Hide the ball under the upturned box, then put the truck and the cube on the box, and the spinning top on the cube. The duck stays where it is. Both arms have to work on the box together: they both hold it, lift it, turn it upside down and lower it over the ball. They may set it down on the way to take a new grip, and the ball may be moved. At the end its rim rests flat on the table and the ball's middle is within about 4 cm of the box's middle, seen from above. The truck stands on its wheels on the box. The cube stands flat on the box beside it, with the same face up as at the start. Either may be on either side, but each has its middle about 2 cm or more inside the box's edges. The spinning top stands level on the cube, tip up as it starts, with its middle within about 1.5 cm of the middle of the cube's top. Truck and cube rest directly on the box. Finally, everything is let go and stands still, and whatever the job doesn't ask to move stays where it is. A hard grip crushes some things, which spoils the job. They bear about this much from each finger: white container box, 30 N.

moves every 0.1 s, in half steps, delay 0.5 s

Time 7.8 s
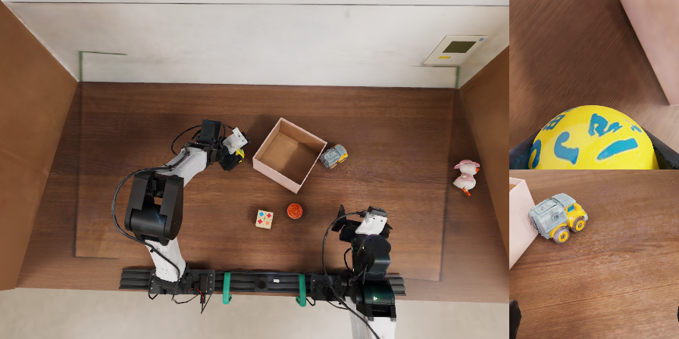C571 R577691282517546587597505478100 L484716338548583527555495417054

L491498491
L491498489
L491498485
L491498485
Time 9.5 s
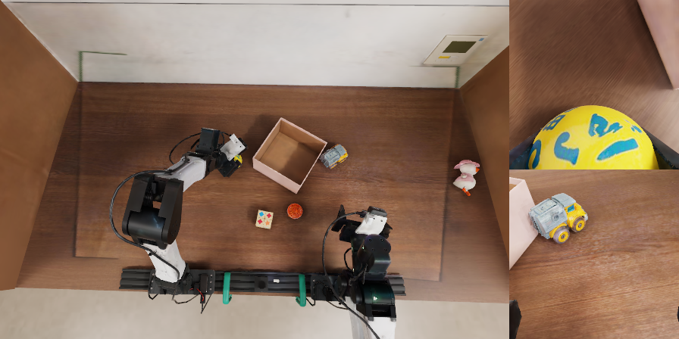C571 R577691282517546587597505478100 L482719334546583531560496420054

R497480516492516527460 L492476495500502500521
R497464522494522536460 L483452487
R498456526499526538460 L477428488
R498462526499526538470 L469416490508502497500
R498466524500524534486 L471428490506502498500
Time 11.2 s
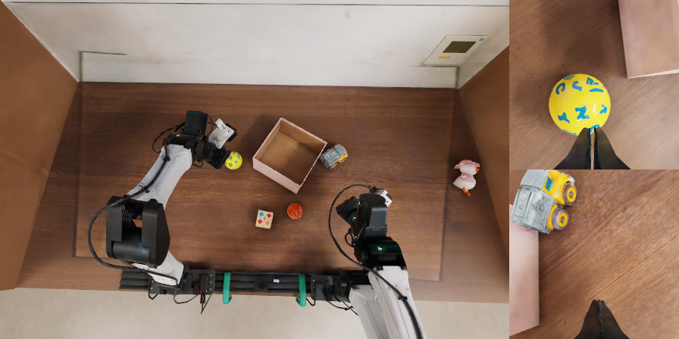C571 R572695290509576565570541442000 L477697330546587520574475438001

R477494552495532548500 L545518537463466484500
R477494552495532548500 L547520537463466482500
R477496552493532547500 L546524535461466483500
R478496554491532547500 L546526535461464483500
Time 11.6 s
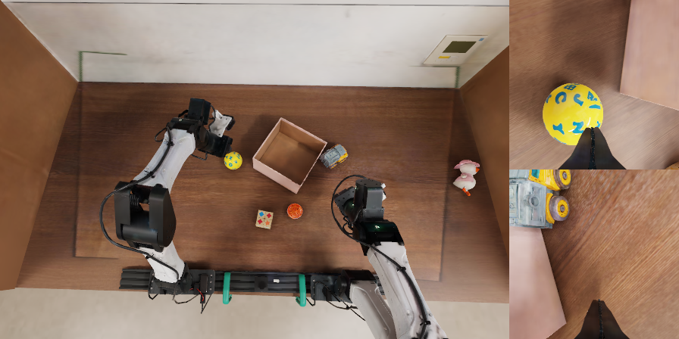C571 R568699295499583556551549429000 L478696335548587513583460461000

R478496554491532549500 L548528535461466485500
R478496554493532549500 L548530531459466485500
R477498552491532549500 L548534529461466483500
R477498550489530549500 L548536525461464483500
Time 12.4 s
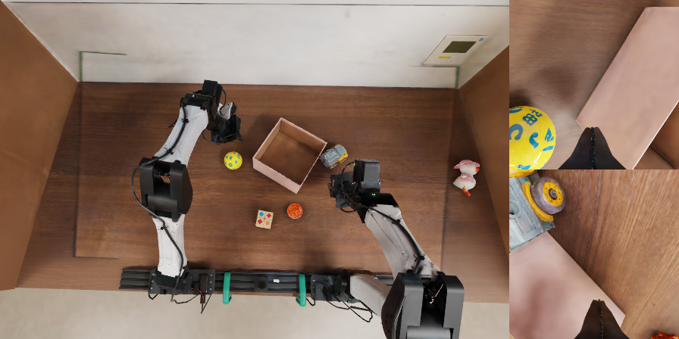C571 R560706305477586547505549413000 L488698345556583501582444510000

R486494535492524537500 L534538506467476488500
R488494531492522533500 L532534504469478488500
R490494531494520530500 L530532504473480488500
R492500529492518531500 L530536502473480488500
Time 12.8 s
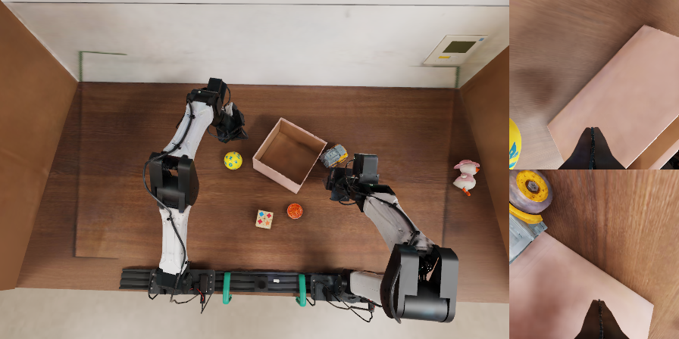C571 R556709310465583544483541410000 L493701349562578497574443535000

R496496524494516524500 L526536500477486491500
R497490522497510516500 L526540498475486492500
R501486522501508510500 L526544498475486492500
R503486522502506506500 L528544498475484490500
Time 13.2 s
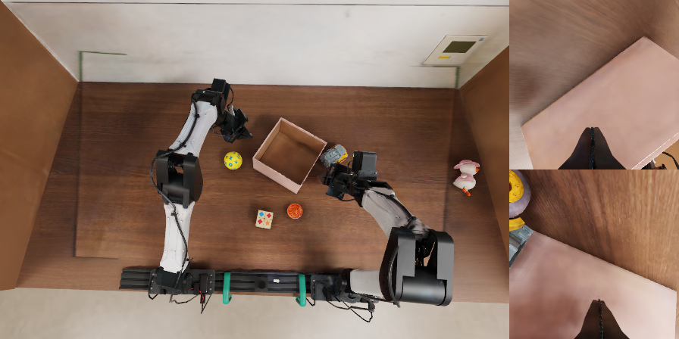C571 R553711313456578544467531411000 L496703350567575495565445553000

R505486522504504504500 L526542498475486492500
R505488522504504504500 L521542491478490493500
R505490518 L517544489482496495500
R503494510 L513540489486498497500
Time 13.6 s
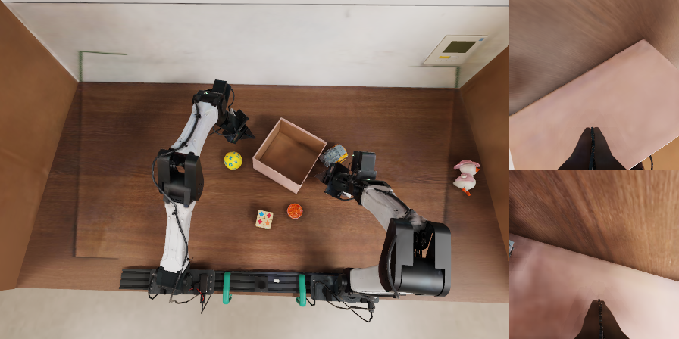C571 R551712314451576543459523412000 L498704350570572495558449563000

R502498504 L513542489488500497500
L511542489490502499500
L511542489490502499500
L509538489490502499500
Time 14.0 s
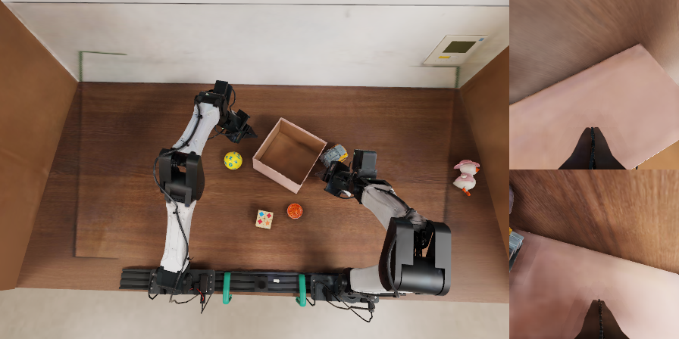C571 R552711316451575545457524413000 L500705351572569496551451571000

L506526494494502498500
L502510498
hold
hold
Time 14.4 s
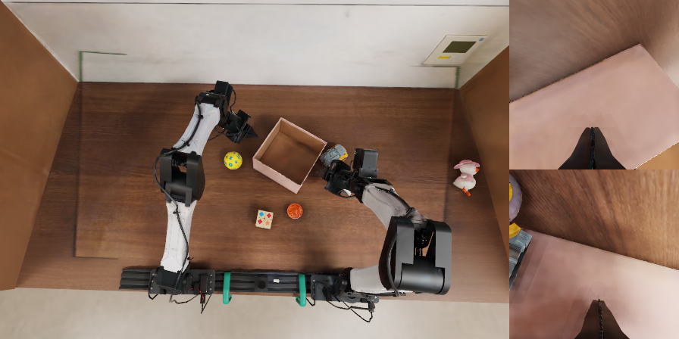C571 R552711316450574545456523413000 L501706351573568495550452572000

hold
R489508511 L516500499
R477516522 L534504494
R471520520 L539502487
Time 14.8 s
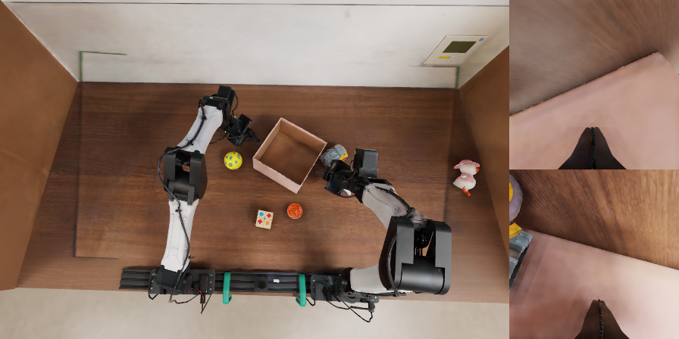C571 R552711316450574545456524413000 L502710349573568492550455574000

R467518514 L537496481
R470506508498498500500 L529482484496498498500
R474496508500496502500 L525474486498500496500
R466488506504492504500 L532464476495504492500
R458480509507488508500 L544456469495508488500
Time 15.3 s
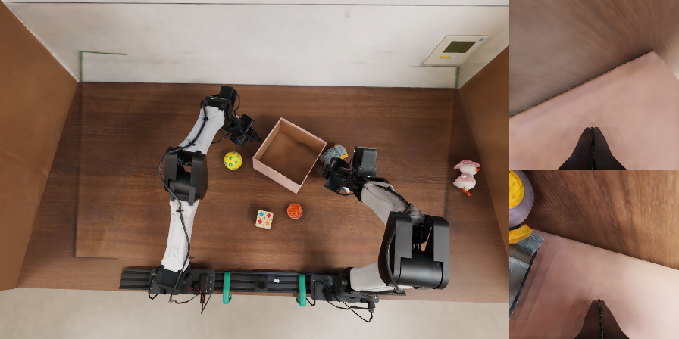C571 R551712319450573547456525414000 L505711350574567493551453572000

R455476509509486509500 L550452465495510484500
R451472509509484511500 L556448462493510482500
R451472509509484511500 L556448462493510482500
R451472509509484511500 L556448462495510482500
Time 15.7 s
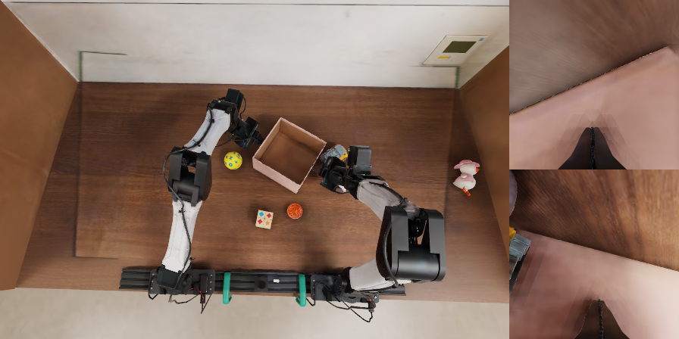C571 R549713321450573546455524414000 L508713348573567491550455574000

R449450509511484511500 L556432462495510480500
R447430510513482513500 L555418460497512478500
R445412512513482513500 L554398462496510476500
R443394512517482515500 L552378464498508474500
R437374518525478516500 L544354475500502468500
R437394516523478516500 L549362477502502468500
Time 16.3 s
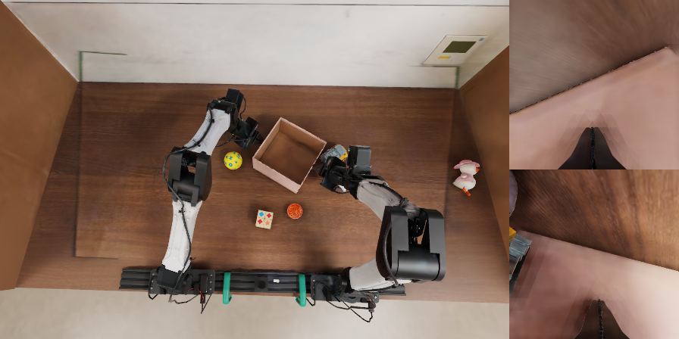C571 R549713321450573546455523414000 L508713348573568491550455574000

R431394511523476518500 L543352477499498462500
R422396507522472523500 L534354474495494456500
R414386510526468526500 L526352472493490450500
R411386520530462530500 L516348473494488444500
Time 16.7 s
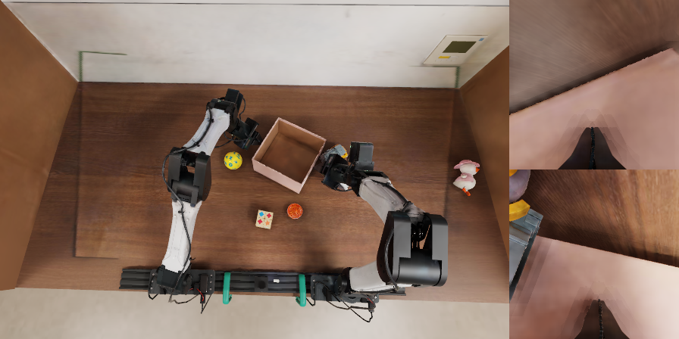C571 R550708321450574545454522414000 L507711347573568490550458576000

R409396520530460532500 L512346471492488440500
R405406520530456534500 L506352470492490438500
R405416520528452534500 L500358470490492439500
R403428521526446534500 L496366466492496440500
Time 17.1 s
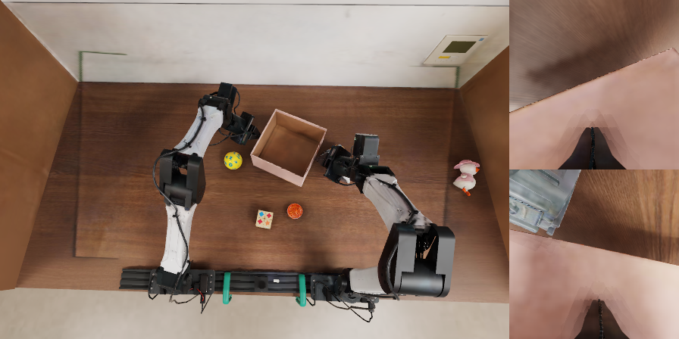C571 R548698325449570549456528415000 L505701348578563497540454579000

R401434519524444534500 L494370466492500442500
R406442510522446531500 L499380462493506450500
R414452496518452527500 L509392457493512458500
R421458487515458521500 L517406457496516466500
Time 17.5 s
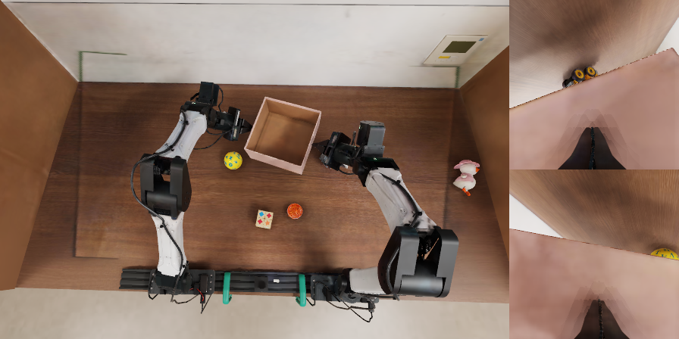C571 R544685333438557554459536416000 L499690351588546511518446582000

R425464485513460519500 L523414456498518472500
R429470483511464517500 L525418458500518476500
R429474481511466515500 L527418458505518478500
R429476481509466515500 L527416458507518480500
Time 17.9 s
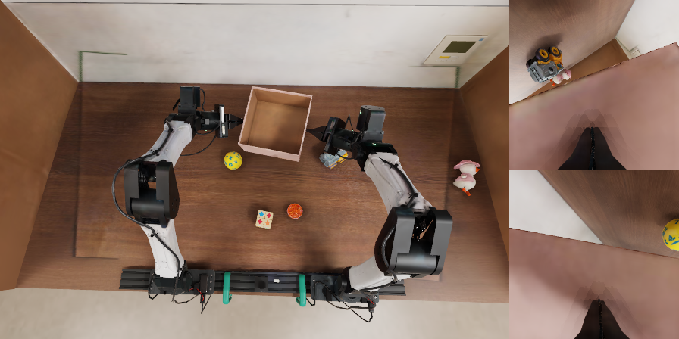C571 R539678341425543550467541415000 L492682354594528522498443582000

R429476483509466513500 L525416458507518480500
R431478481509466513500 L525418460507520482500
R432484474507470512500 L529424458505520484500
R434488468503472510500 L533426460507520485500
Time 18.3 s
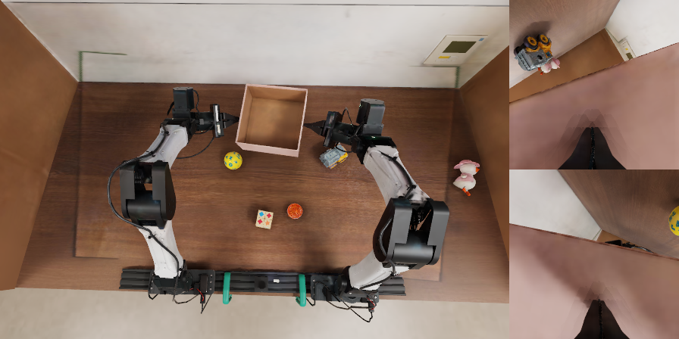C571 R537675344419537546472544415000 L489680354595520523491445583000

R436490468503474508500 L533430460509520487500
R438490470503476508500 L535430460509520489500
R438490470503476508500 L535430460509520489500
R438492470503476508500 L535430460509520489500
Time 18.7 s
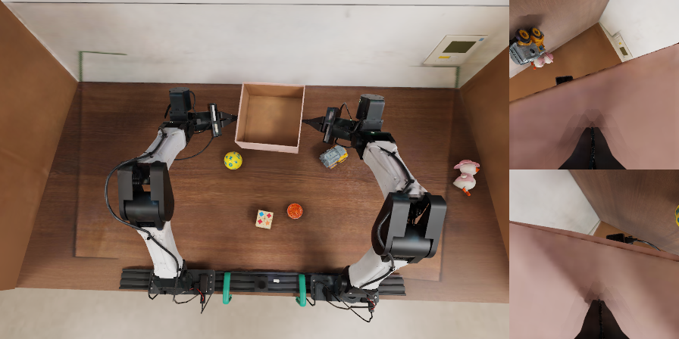C571 R535673346416533543474546415000 L488678354596516524488445583000

R438492470503476508500 L535430460509520489500
R438492470503476508500 L535430460509520489500
R438492470526468498500 L535430460536524494500
R438492470549462489500 L535430460562528498500
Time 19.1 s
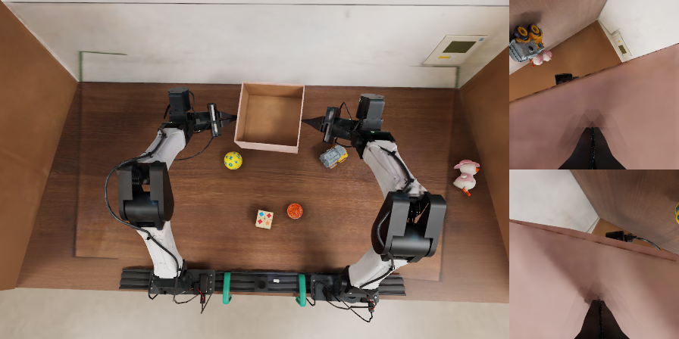C571 R535673346415532542475546415000 L488678354596515524487446583000

R438492470580450475500 L535430460598532503500
R438494470602444465500 L535430460623536508500
R438494470618440460500 L535432460639538513500
R438492470625436458500 L536430462649540514500
R438494468627436455500 L536430462653540516500
R438496468629436453500 L536428464657540515500
R438496468629434453500 L536426464659540515500
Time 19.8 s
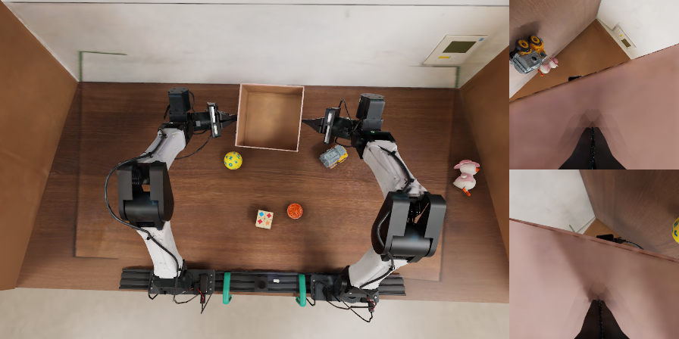C571 R535673346415531542488567426000 L488678354596514523494427568000

R438496468629434453500 L536426464659540515500
R438496468631434453500 L536426464659540515500
R440492470631436455500 L536426464659540515500
R440492470631436455500 L536426464659540515500
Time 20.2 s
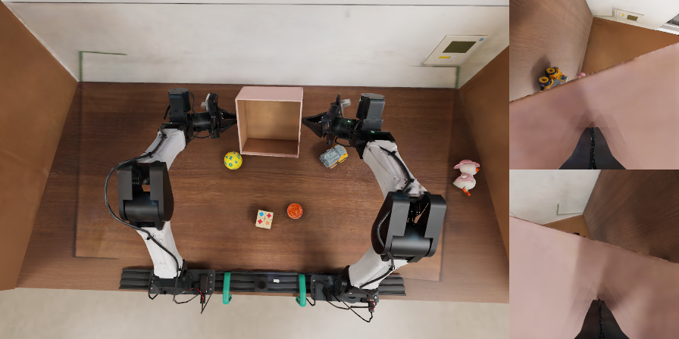C571 R536672347414530542521595475000 L488678354597514520512402513000

R442494470631436455500 L536426464659540515500
R442496470617440458500 L536428464647538512500
R442496470606444465500 L536428464633536511500
R421492459580452473500 L512434447603528507500
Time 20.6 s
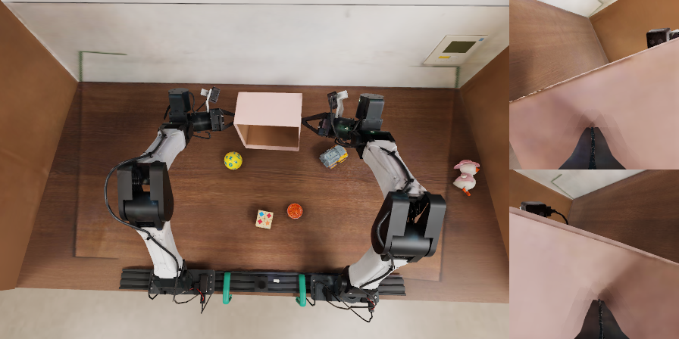C571 R536672347414530540546580538000 L488678354597516517523418447000

R400488447559458480500 L489438429580520505500
R381488434541462483500 L469438420564512502500
R374492420533466484500 L463434420560508502500
R374492416533468486500 L463436420556508504500
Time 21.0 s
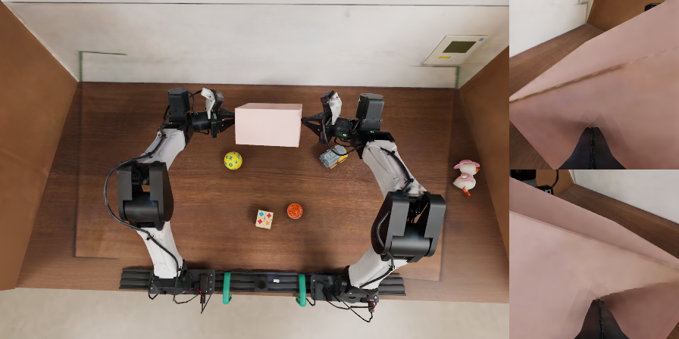C571 R535672348413531539548530583000 L488677354597518517521472406000

R388496421527472488500 L477438429550512503500
R388508419525474486500 L479448431552512504500
R388516417527474484500 L477458429555510506500
R399514423521474489500 L490458437546512503500
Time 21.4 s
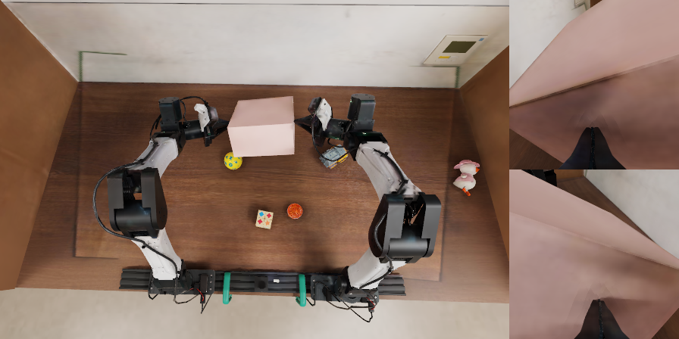C571 R528671346413532537538497592000 L480678347595521522522504403000

R405518424521474489500 L496458444548514505500
R411520426521476491500 L503462448546516505500
R411522422521474491500 L503464448544516505500
R419514425514474493500 L511460457538516501500
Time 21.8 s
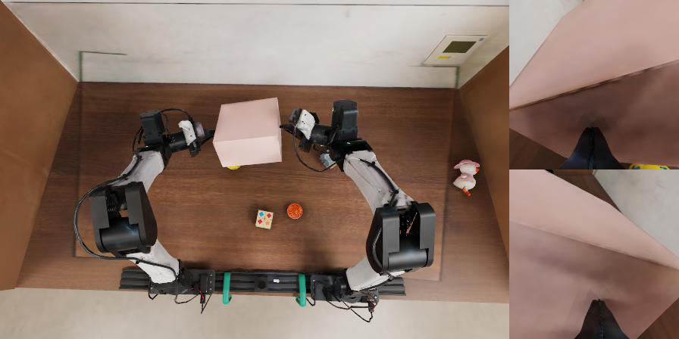C571 R517671341414534538532478592000 L469678340592522532527522406000

R425512427512474495500 L518458463536518502500
R427508429512474497500 L520460465532518500500
R427508427512472497500 L520462467530518500500
R427508425510470499500 L520464467528516498500
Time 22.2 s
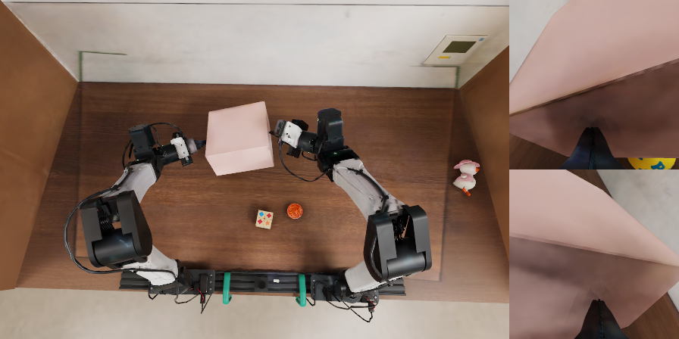C571 R510674339417536542529463588000 L462681334589524538528537412000

R429506427508470499500 L522462468528516498500
R429506425508470499500 L520462469526516498500
R429506425506470500500 L520462471524516498500
R429506425506470502500 L520460473524516496500
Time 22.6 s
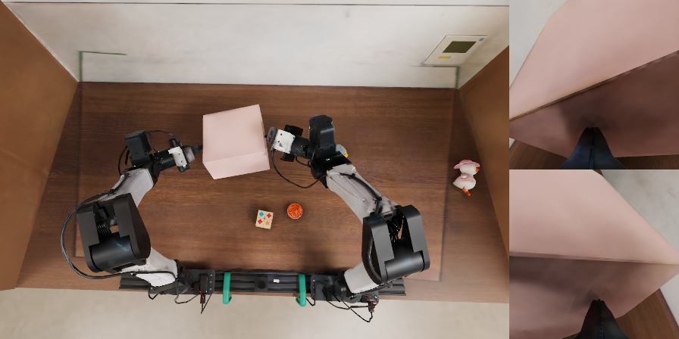C571 R507677338420538546527455585000 L459683331587525542527547416000

R433502428502470502500 L526456474520516495500
R437500428500470504500 L529454478518518493500
R439500430498470504500 L531450480516518493500
R439500428496470504500 L531450480516518493500
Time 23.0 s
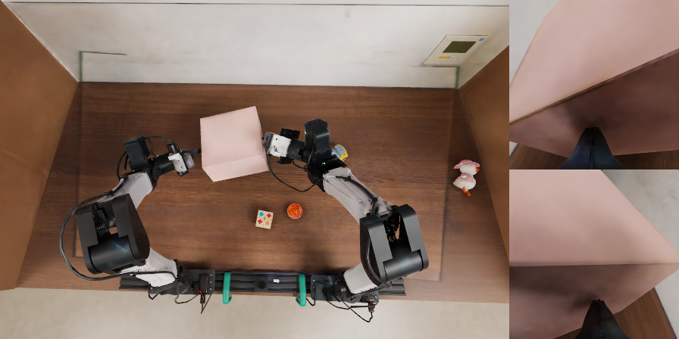C571 R506679337421539548525449582000 L458685330586525544525553419000

R439498428496470506500 L529450480516518493500
R439498428496470506500 L529448482516516493500
R439498428496470506500 L529448482515516491500
R439498428496470506500 L529448482513516491500
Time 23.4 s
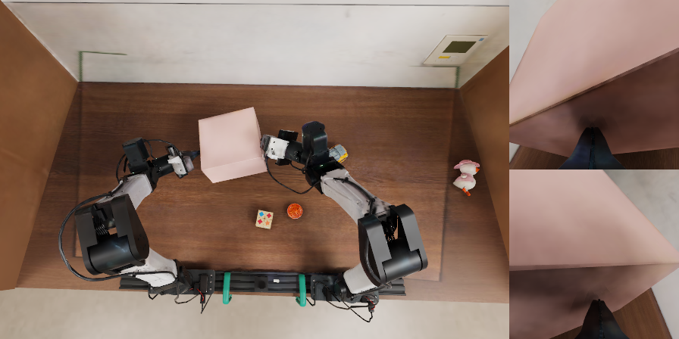C571 R505679336422539549524446581000 L457686329586526545525556421000

R439498428496470506500 L531450480511516491500
R439498430496470506500 L531450480511516491500
R437496430496470506500 L531450480511516491500
R437526424504468502500 L526474472518518495500
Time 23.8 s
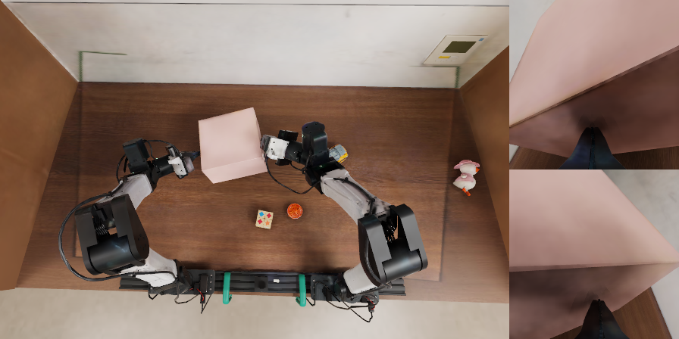C571 R505680336422539549524446581000 L457686329586526544524557421000

R436556418510464497500 L524498466524518498500
R438564416506464496500 L524500466524518498500
R440586416503464492500 L522514468522518499500
R440598418505466492500 L522528470522518499500
R438604416505464492500 L520538469522518499500
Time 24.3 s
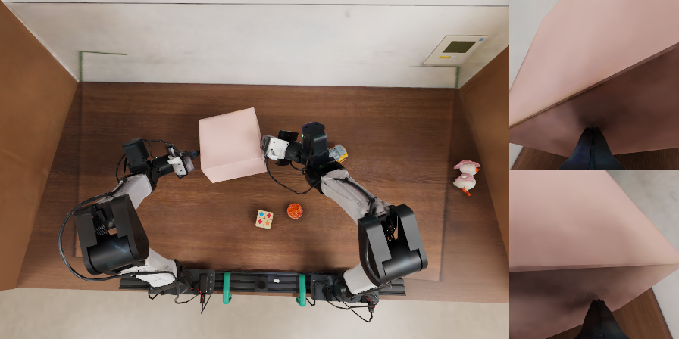C571 R505680336422538550524445580000 L457686329586525545524558422000

R442600420499466492500 L522536470518518495500
R443582424498468496500 L524524474516516493500
R443560430498470500500 L524514476511516491500
R443548432498470502500 L524508476505516490500
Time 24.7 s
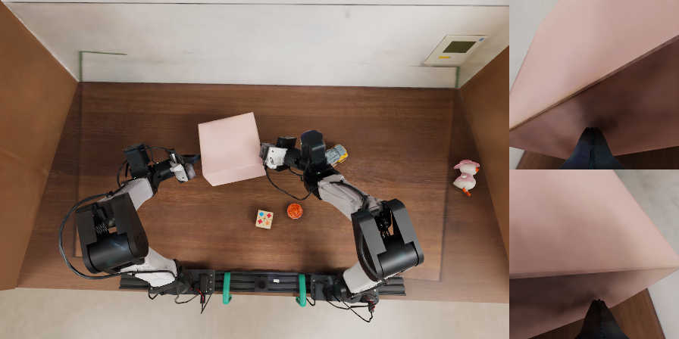C571 R504686335422536551520437575000 L456691326585526546520565427000

R443530432496470502500 L525498478505516490500
R448524435496472502500 L523494482505514492500
R450518439496474502500 L519492485505512492500
R452522441496476502500 L517494487503510492500
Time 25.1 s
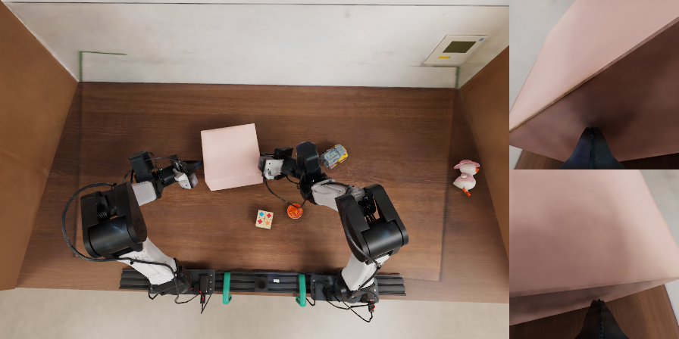C571 R504701332423539550515434574000 L455700325584526547516571431000

R454524441494478502500 L515496487503510492500
R458528443492478503500 L515498487501508492500
R460532445492480501500 L515498489501508492500
R462534444490480501500 L515498489501508492500
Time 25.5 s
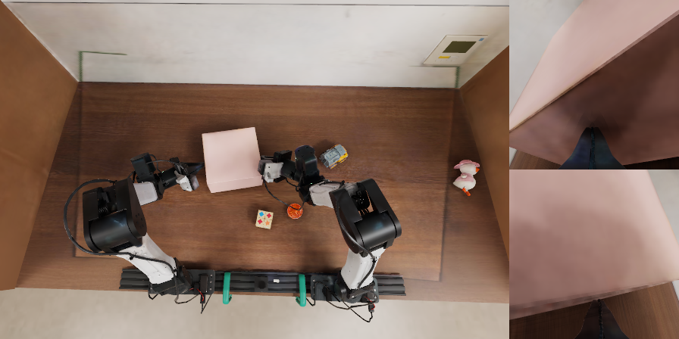C571 R504705332423539550513433573000 L456703324585526546515571431000

R462534442490480499500 L515494487499508492500
R464532442488480499500 L517492487497508492500
R464530442488482499500 L517490487499508492500
R464530442488480499500 L517490487499508492500
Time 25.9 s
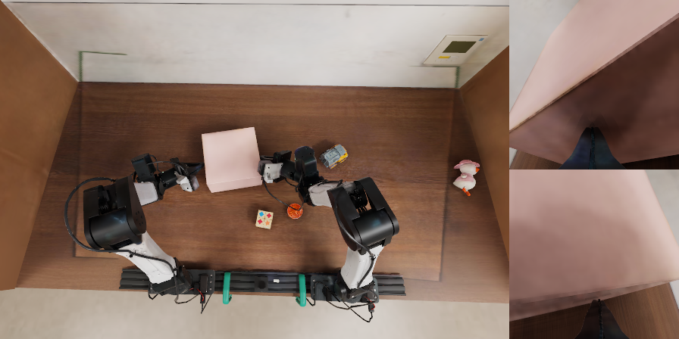C571 R503706332423538551514432572000 L455705325584526547515572433000

R464530442488482499500 L517490487497508492500
R464530442488482499500 L515490487497508492500
R464530442488482499500 L515490487499508492500
R464530442488480499500 L515488489501508492500
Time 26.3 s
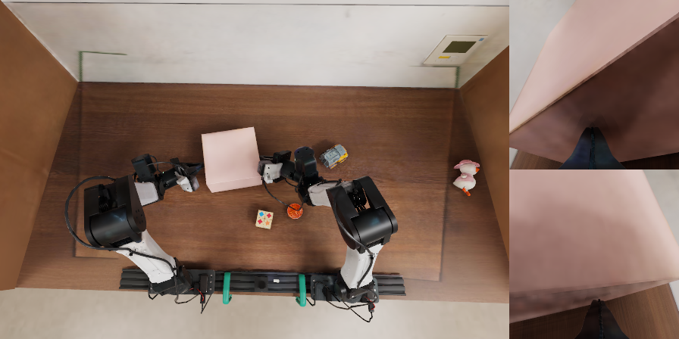C571 R503706333422537551514431571000 L455705325584526547515573433000

R464530442488480499500 L515488489501508492500
R464530442490480499500 L515490489499508492500
R464530442488480499500 L515490489499508492500
R479522455488484499500 L505490492500506494500
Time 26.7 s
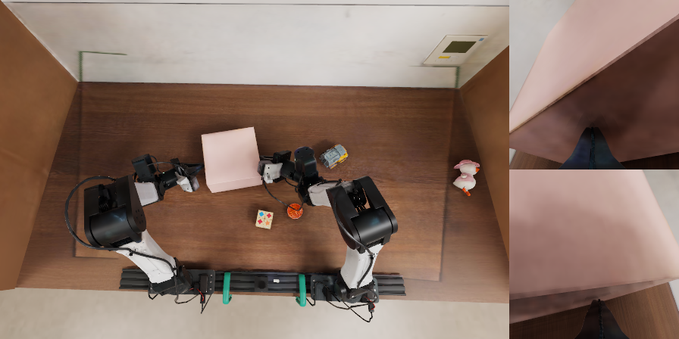C571 R503706333423537551514431571000 L455705325584526547515572433000

R494512470488488497500 L496490494500502496500
R507502483490492495500 L484490501504500500500
R516478505496496496500 L473492510506496506500
R518462507500504502500 L455472521509494507500
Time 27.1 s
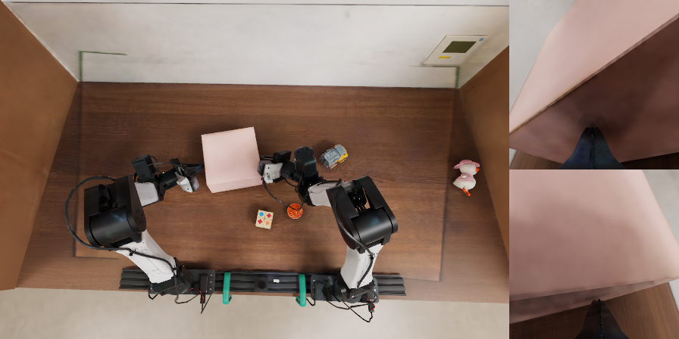C571 R503706333423537551514431571000 L455705324584526547515573433000

R522450507505514508500 L440450534513494509500
R522454499499522510500 L437422552519494513500
R529472490489530511500 L444402564525494518500
R533486488485534509500 L456400563525496520500
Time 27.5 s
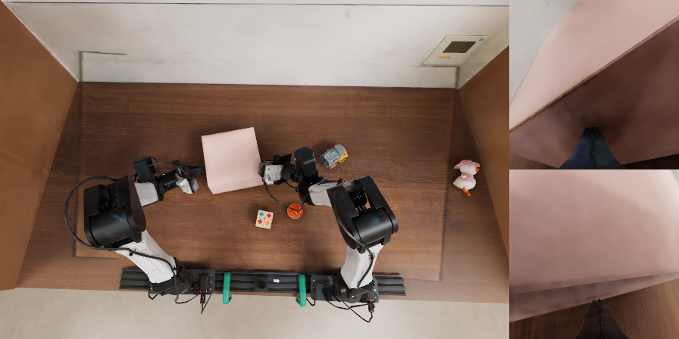C571 R504711330423544546511437577000 L456706322586525544516569429000

R539488489483542511540 L467406552512496527540
R543484491481548513540 L481416541501496538540
R547484491479552515540 L492422533497496548540
R550482493479554517540 L506430526498496554540
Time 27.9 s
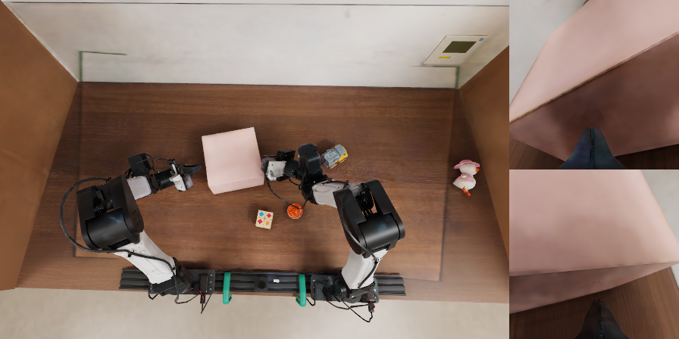C571 R507705333424541551517436575000 L452702324587525542518563424000

R552484493479556517540 L517444511494496555532
R551484491479556517526 L522456499490494553512
R551486491477556518511 L527466486487492551500
R555488488477556518500 L533470478485490549500
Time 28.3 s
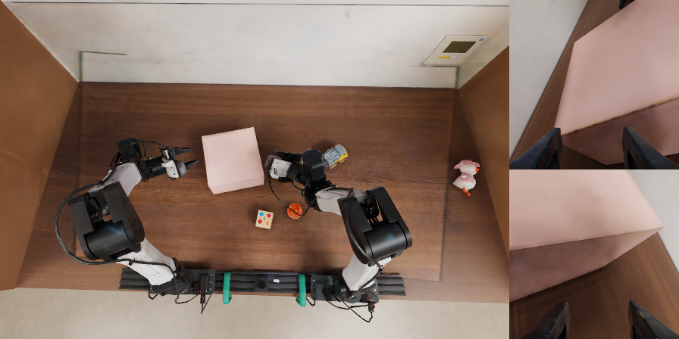C571 R513703332433541562534443575044 L451690328586532539514560421045

R539494487485542513500 L511474489493488539500
R539494487487540513500 L511480487494488536500
R541498485485540513500 L516488477492488535500
R537496483487534511500 L515486479494490530500
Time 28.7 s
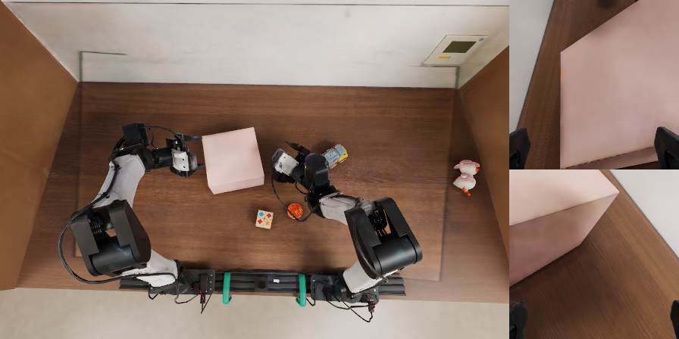C571 R520700333447543573557454568092 L459683326579552531498554416081

R539490485489538513500 L518492471494488530500
R543492485487542513500 L520504463490486531500
R537492487489536511500 L514506465490488527500
R540486491491540513500 L514508463492486527500
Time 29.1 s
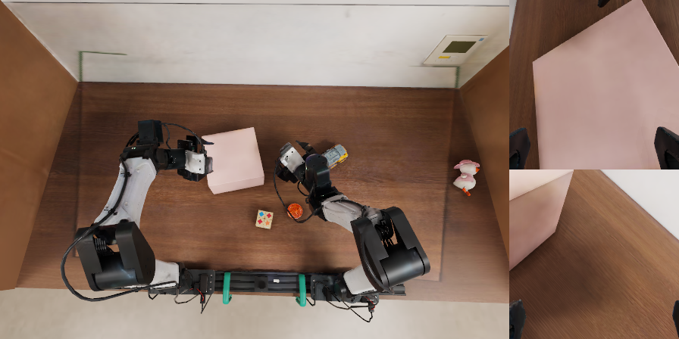C571 R527699334461546580573464557094 L467681321570567525489544411081

R542482495489544515500 L517514461492486529500
R532476498495536512500 L510508469496488524500
R534464506499540514500 L508510471496486524500
R542464505497544514500 L512514465494486524500
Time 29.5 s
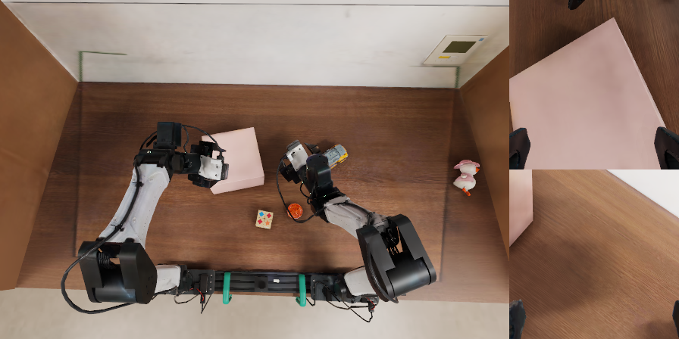C571 R533699333472551582584472546094 L476681314563575519483537409081

R551464507493550517500 L523520454492488527500
R553462508495554518500 L521520456494486526500
R555462510495556518500 L517522461494484526500
R561464510495560518500 L514522465496484526500
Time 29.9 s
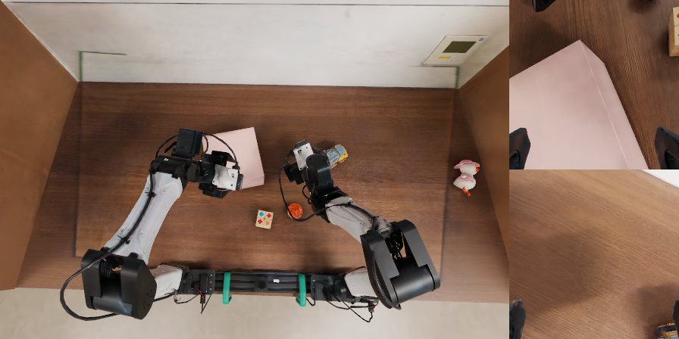C571 R539700331484558580592479533094 L483684306556582513479529407081

R561466510495560516500 L512524469496484526500
R559470510497560516500 L510526473496484524500
R557478508495560516500 L509530477496484524500
R554490504493560515500 L509536479494486526500
